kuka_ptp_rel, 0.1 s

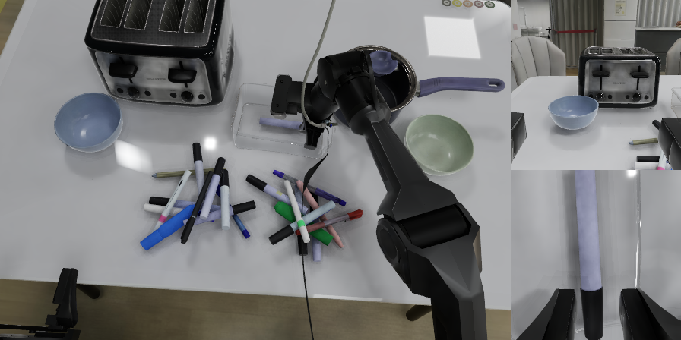R joints 19 141 -134 2 67 -60, 529 -106 45, 24 13 -96, 96 -16 22, 26. L joints -2 2 0 2 4 -3, 181 284 193, 100 -3 4, -2 -100 -5, 88. Camera 111 -14 692, 42 1 -91, 3 -100 0

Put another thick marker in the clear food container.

R: PTP_REL {A1 0.04, A2 -0.18, A3 0.41, A4 -0.11, A5 -0.38, A6 0.25}
R: GRIP(27.2)
